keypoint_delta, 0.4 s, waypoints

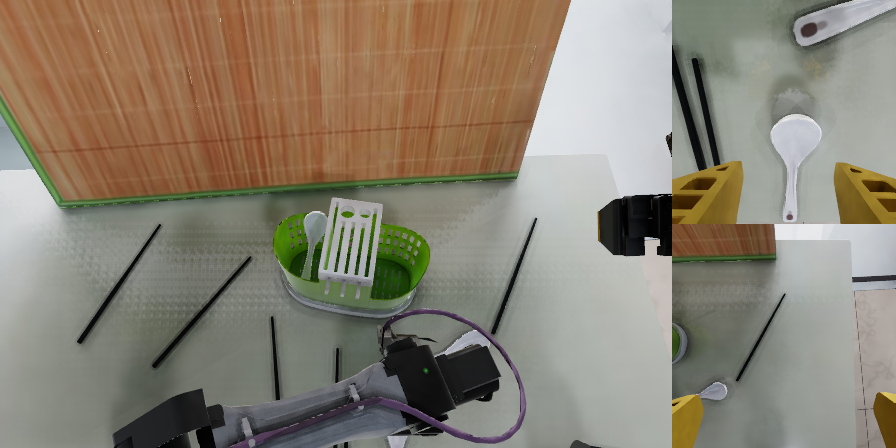R 365 534 263, -1 87 49, 100 -1 4, 93. L 81 779 81, 1 100 0, 100 -1 -1, 48. Camera 849, -1 90 44, 100 1 0

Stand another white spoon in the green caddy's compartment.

R500500500 L507524500512498500497501505
